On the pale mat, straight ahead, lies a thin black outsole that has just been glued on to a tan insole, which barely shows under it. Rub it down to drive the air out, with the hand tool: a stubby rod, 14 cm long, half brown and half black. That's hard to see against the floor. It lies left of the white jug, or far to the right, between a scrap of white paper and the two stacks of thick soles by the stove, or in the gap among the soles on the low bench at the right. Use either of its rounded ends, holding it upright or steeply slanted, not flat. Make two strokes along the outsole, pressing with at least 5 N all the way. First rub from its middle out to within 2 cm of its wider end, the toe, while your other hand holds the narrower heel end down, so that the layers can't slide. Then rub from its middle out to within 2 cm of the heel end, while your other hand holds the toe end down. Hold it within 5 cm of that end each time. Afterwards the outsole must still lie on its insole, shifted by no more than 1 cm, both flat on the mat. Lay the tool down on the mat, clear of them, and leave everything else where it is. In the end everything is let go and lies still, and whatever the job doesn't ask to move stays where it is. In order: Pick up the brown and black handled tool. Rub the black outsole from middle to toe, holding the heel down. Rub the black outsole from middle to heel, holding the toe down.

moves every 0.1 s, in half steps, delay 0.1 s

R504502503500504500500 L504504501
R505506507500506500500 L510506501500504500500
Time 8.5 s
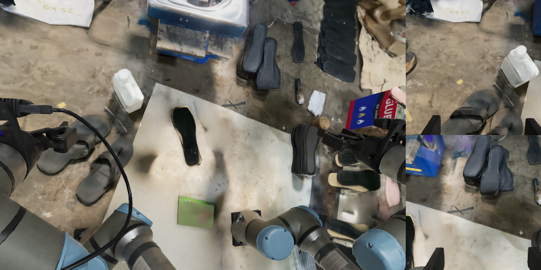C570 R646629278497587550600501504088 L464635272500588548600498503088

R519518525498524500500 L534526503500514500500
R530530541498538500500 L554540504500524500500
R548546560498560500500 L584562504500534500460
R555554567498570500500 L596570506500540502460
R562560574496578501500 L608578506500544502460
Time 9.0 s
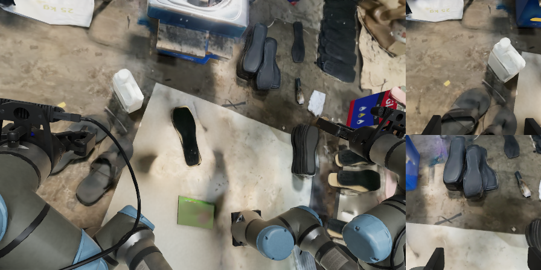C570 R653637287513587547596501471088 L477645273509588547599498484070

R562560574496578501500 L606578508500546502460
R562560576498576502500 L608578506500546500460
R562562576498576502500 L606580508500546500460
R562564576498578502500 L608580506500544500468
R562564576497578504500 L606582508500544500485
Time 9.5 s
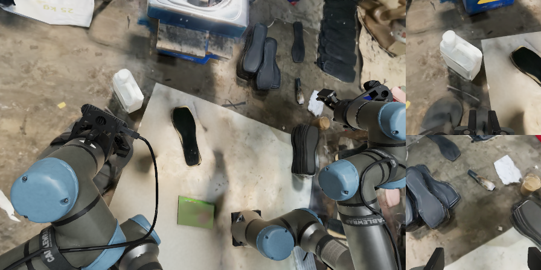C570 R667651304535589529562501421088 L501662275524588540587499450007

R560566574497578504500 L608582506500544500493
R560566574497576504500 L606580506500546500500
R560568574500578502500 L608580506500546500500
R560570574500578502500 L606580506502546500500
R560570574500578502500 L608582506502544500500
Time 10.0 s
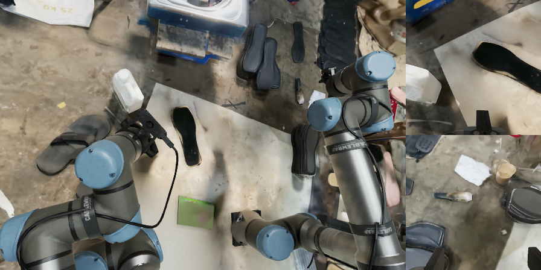C570 R680666321543590503505501400088 L525681276537588530564499423000

R560572574499578504500 L607580504500544502500
R560574574499578504500 L606580506500544502500
R558576573501578504500 L604578505500544502500
R558576573502576502500 L590566505502538500500
R558576573502576502500 L574554505500532500500
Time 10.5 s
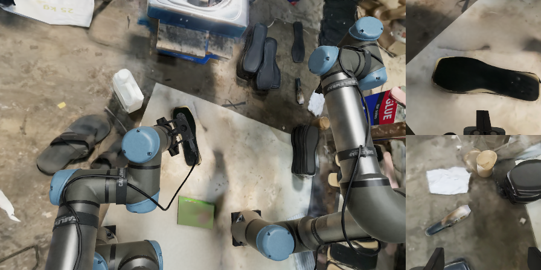C570 R693682337535591479447501415088 L549698277544589516535500406000

R558580573502578502500 L544532502500518500500
R558582575501578504500 L526516504500510500500
R556582573502578502500 L508502501
R556582573502576502500
R548568560502564500500
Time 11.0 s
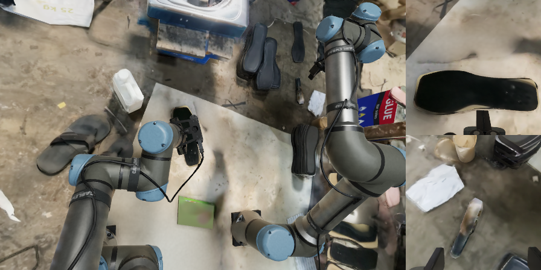C570 R706699354515592465408500461088 L554703277545589512527500404000

R541560551502552502500
R524536528502530500500
R514522516500518500500
R504508503
R502502502
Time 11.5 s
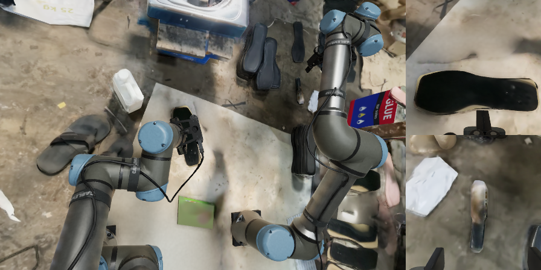C570 R711707361506593463401500485088 L555703277545588512526500404000

hold
hold
hold
hold
R503506494496500499476
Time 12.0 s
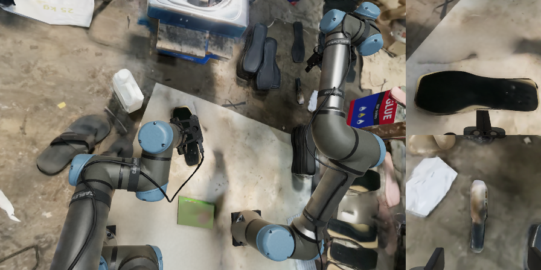C570 R711708361506593462401500485088 L555703277545588512526500404000

R504514488490500499476
R507544465472500496478
R510572445456502494500
R512592429445502492500
R513598427445502492500
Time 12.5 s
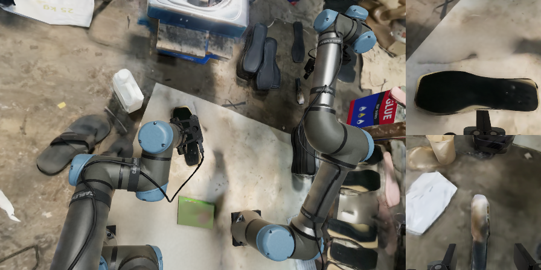C570 R713717353508581442401500486064 L555703277545588512526500404000

R510596431460500494500
R510592435474500498500
R505566452488500500500
R508538473
R502518488
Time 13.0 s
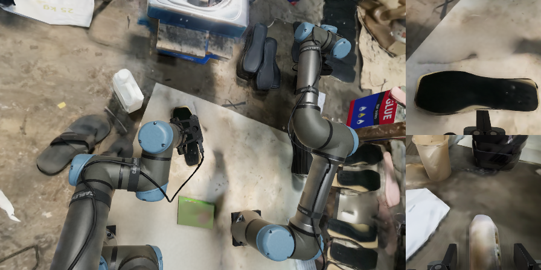C570 R715735340510568427401500486064 L555703277545588512526500404000

R503508494
hold
hold
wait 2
R500500502500500500489
R499498504500500500489
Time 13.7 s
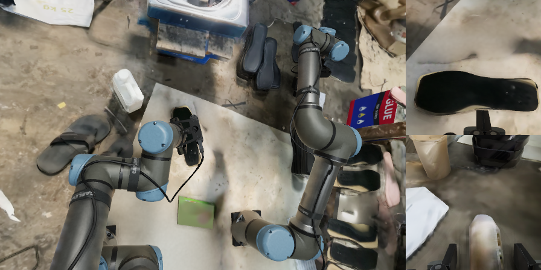C570 R715736340510568428401500486063 L555703277545588512526500404000

R499500504500500500460
R498502502500500500460
R498504500500500500460
R498502500500500500464
R498502500500500500464
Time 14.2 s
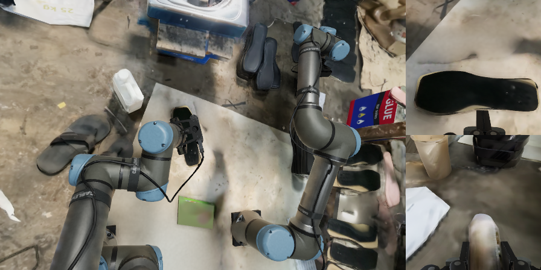C570 R715735340510568428401500486036 L555703277545588512526500404000

R498502500500500500464
hold
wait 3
R498494502
R498486502
R498450500
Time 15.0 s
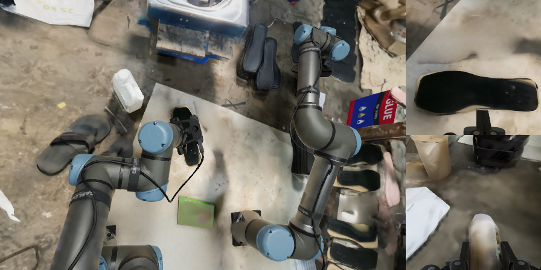C570 R715734340510569428401500486036 L555703277545588512526500404000

R498424500
R486390496504496501490
R475380492508492501490
R435378474518478503490
R408382466527470506490
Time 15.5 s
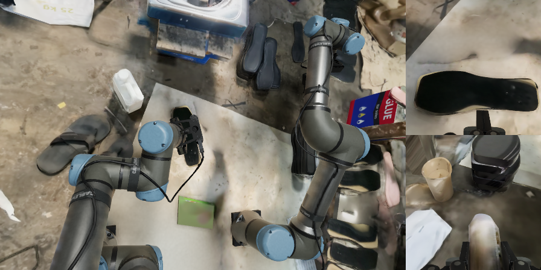C570 R711713339513571431402500482036 L555703277545588512526500404000

R372412449535458509490
R362438449538456514490
R351476442540452518490
R351488444540452520490
R351498442537452524490
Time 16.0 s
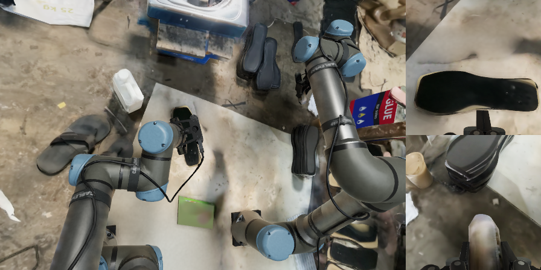C570 R681701326523589461414500449036 L555703277545588512526500404000

R349496443535452525490
R349498441532452529490
R349500441530452529490
R349498441528452532490 L503506496500500498500
R349498441527452534490 L507512491501500496500
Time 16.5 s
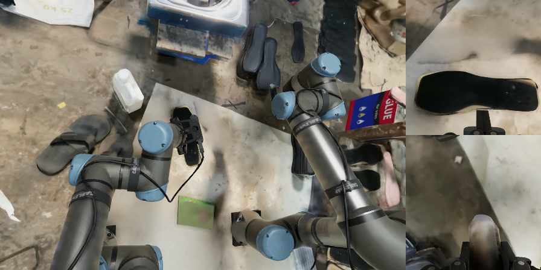C570 R647701313510599492439500421036 L555703278545588512526500404000

R347498441523452538490 L517526478503498490500
R347498439521452537490 L522538471504496488500
R347496439516452541490 L530550460504494484500
R348498437514452541490 L532552458503494482500
R348498437510452542490 L535554455503494480500
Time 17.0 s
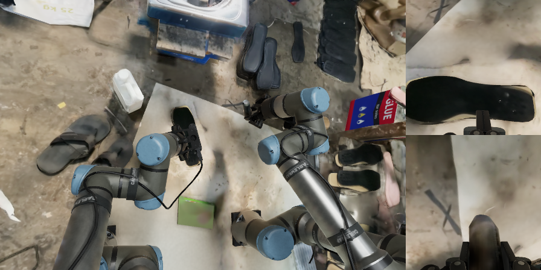C570 R613701300480598505473500404036 L560711271553583517529501404000

R348498437508452542490 L535554457505494482500
R350498437504452543490 L535554457505494482500
R348498435502452543490 L535554457505496482500
R357504439498454540490 L530550460504496484500
R365506440496456538490 L528544464504496486500
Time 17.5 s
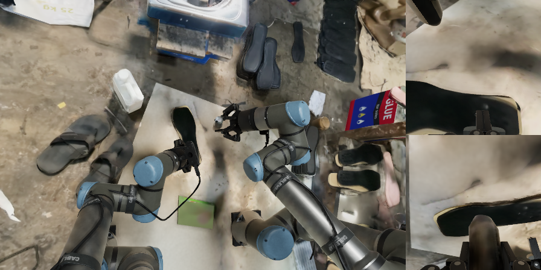C570 R579701286448586495510500400036 L568722262563574522533500406000

R403516457496468528490 L518530474503496490500
R432524468495478519490 L513520484501498494500
R470524485497492508490 L503508492
R485518492497496504490 L503504496
R498508498
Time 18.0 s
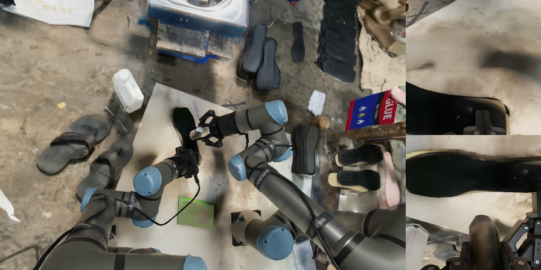C570 R564704279439577484525500403036 L570726259566571525534500406000

R500506500
hold
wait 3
R500506498502500500490 L502504500
R500510498504500501490 L504508501
R500532500512500500490 L513516506
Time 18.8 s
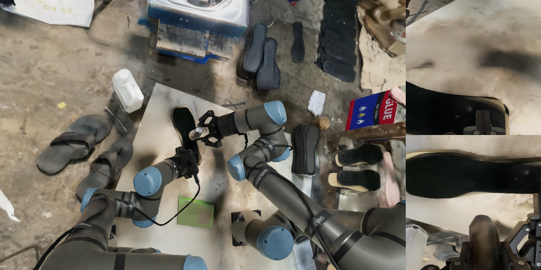C570 R564706279438577484526501403036 L571727259566571524535500406000

R498550502518500499490 L521524509
R498570500527500498490 L521524509
R498574500528500500490 L516522504
R498564500524500502490 L506514501
R498552500518500501490 L503512496
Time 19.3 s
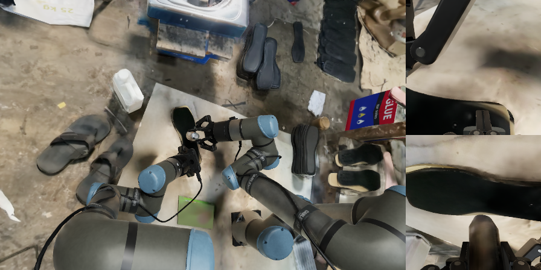C570 R564719280438579499526519405036 L574732260566571524535500406000

R500530498508500499490 L497508495
R503522496 L497510495
R505512497 L497508495
R505512495 L497508495
R505510497 L497506495
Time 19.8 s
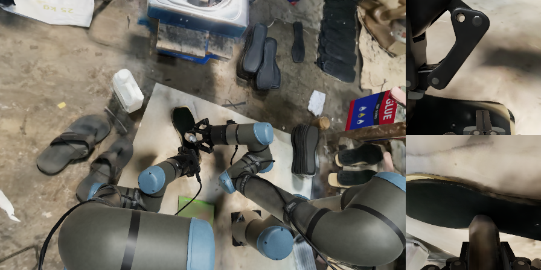C570 R564724279438578502526523406036 L574732260567570525534501406000

R505508497 L497506495
R505508497 L497506495
R505508497 L497506495
R505508497 L497506495
R505508497 L497506495
R505506497 L497506495
R505506497 L497506495
R505506497 L497506495
R505506497 L497506495
R505506497 L497506495
R505506497 L497506495
R505506497 L497506495
R505506497 L497506495
R505506497 L497506495
R505506497 L497506495
R504504499 L497506495
R504502501 L497506495
R503502505 L497506495
R501502506 L497506495
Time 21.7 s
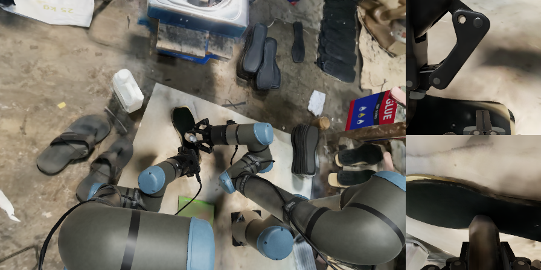C570 R564724279438578502526522406036 L574732260567570525534501406000

R501502508 L497506495
R501502510 L497506495
R501502510 L497506495
R501504510 L497506495
R499504510 L497506495
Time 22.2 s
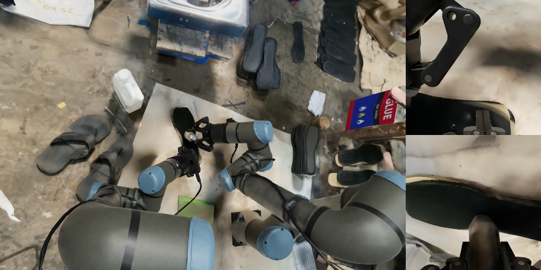C570 R564724281438579502526522406036 L574732260567570525534501406000

R499504510 L497506495
R501502510 L497506495
R501504510 L497506495
R500504512 L497506495
R499504510 L497506495
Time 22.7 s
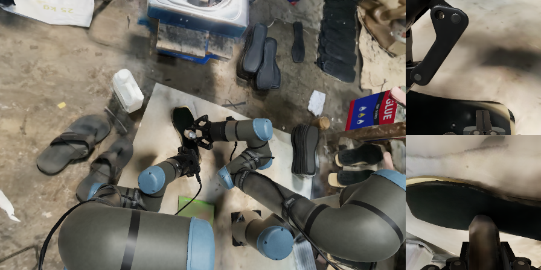C570 R563724283438578502526522406037 L574732260567570525534501406000

R501502510 L497506495
R501502510 L497506495
R500502512 L497506495
R499504510 L497506495
R499504510 L497506495
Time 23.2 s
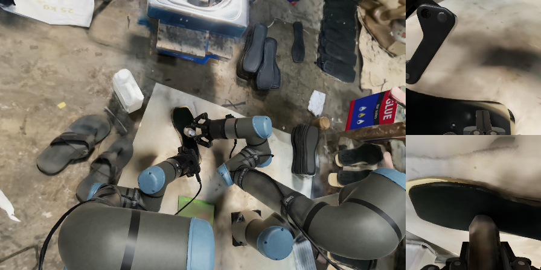C570 R563724285438579502526522406037 L574732260567570525534501406000

R499504510 L497506495
R501504510 L497506495
R501504510 L497506495
R501502510 L497506495
R501502510 L497506495
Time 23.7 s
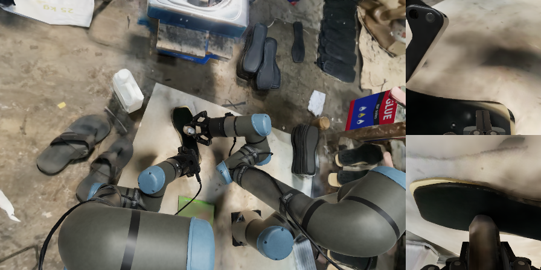C570 R562724287438579502526522406037 L574732260567570525534501406000

R499504510 L497506495
R499504510 L497506495
R499504510 L497506495
R501502508 L497506495
R501502510 L497506495
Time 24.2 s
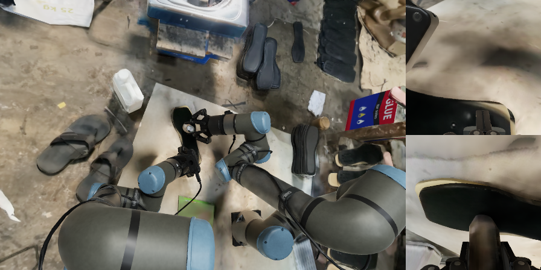C570 R562724289438578502526522406037 L574732260567570525534501406000

R501502510 L497506495
R501504510 L497506495
R499504508 L497506495
R499504510 L497506495
R499504510 L497506495
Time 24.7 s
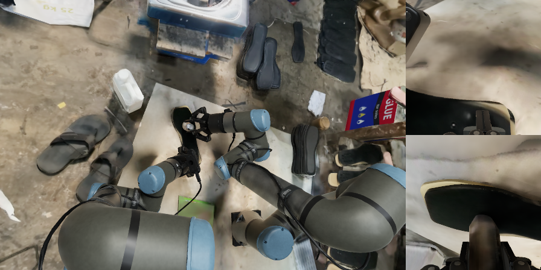C570 R561724291438578502526522406037 L574732260567570525534501406000

R501504510 L497506495
R501504510 L497506495
R501504510 L497506495
R501504508 L497506495
R501502504 L497506495
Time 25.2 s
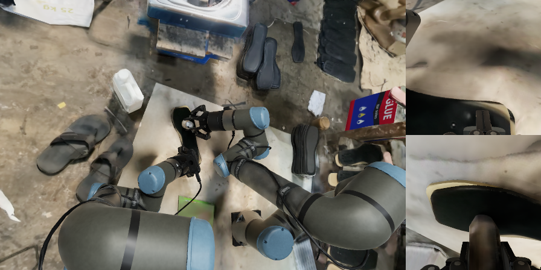C570 R561724293438578502526522406037 L574732260567570525534501406000

L497506495
L497506495
L497506495
L497506495
L497506495
L497506495
L497506495
L497506495
L497506495
L497506495
L497506495
L497506495
L497506495
R502502502 L497506495
L497506495
R501502504 L497506495
R499502506 L497506495
R499502508 L497506495
R499504508 L497506495
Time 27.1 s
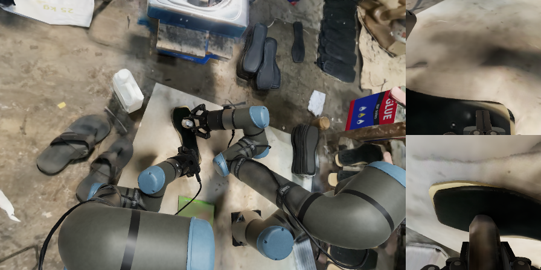C570 R561724294438579502526522406037 L574732260567570525534501406000

R501504508 L497506495
R501504508 L497506495
R501502508 L497506495
R501502506 L497506495
R499502506 L497506495
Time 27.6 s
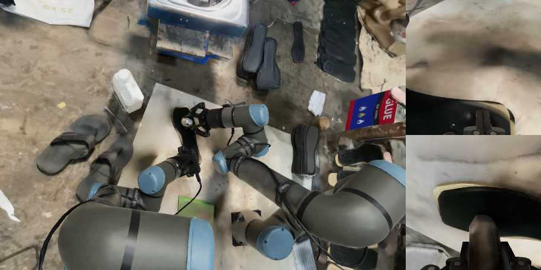C570 R560724295438579502526522406037 L574732260567570525534501406000

R499502506 L497506495
R499502508 L497506495
R501502508 L497506495
R501502508 L497506495
R499502508 L497506495
